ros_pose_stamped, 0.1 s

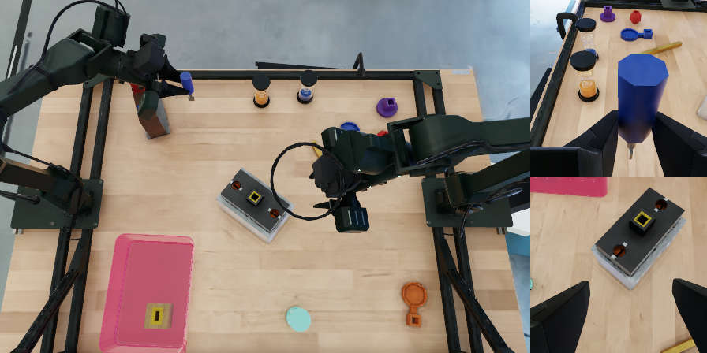R -32 -105 245, -6 59 -81, 100 9 0, 54. L 228 176 193, -2 -84 -53, -100 1 3, 22. Camera -226 -8 932, 31 0 -95, 0 -100 -1
right_pose: {position: {x: -0.0319, y: -0.1048, z: 0.2451}, orientation: {x: -0.640, y: -0.703, z: -0.208, w: 0.229}}
right_gripper: {position: 0.0542}
left_pose: {position: {x: 0.2282, y: 0.1763, z: 0.1926}, orientation: {x: 0.620, y: -0.619, z: 0.331, w: 0.351}}
left_gripper: {position: 0.0219}

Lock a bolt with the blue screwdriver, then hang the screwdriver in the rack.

right_pose: {position: {x: -0.0319, y: -0.1046, z: 0.2450}, orientation: {x: -0.640, y: -0.703, z: -0.208, w: 0.229}}
right_gripper: {position: 0.0546}
left_pose: {position: {x: 0.2323, y: 0.2278, z: 0.1877}, orientation: {x: 0.651, y: -0.582, z: 0.356, w: 0.332}}
left_gripper: {position: 0.0000}
